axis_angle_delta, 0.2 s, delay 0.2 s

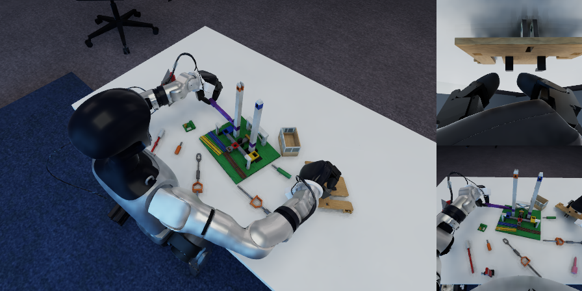R 390 -348 72, 49 -53 -69, 74 67 0, 22, tips -13 69 128, -13 99 126, -49 43 59. L 419 152 70, -2 -23 -97, 99 -14 1, 15, tips 6 71 125, 7 92 131, 46 40 57. Camera -106 -358 794, 43 39 -81, 67 -74 0

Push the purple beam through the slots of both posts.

right position: 0.0 0.0 0.0; rotation: -0.70 0.18 -0.69 0.1; gripper: 2.8; thumb: 0.0 0.1 0.0; index: 0.0 0.0 0.0
left position: -0.2 -1.4 -0.3; rotation: -0.28 0.09 -0.96 3.1; gripper: 0.0; thumb: 0.0 0.0 0.0; index: 0.0 0.0 0.0
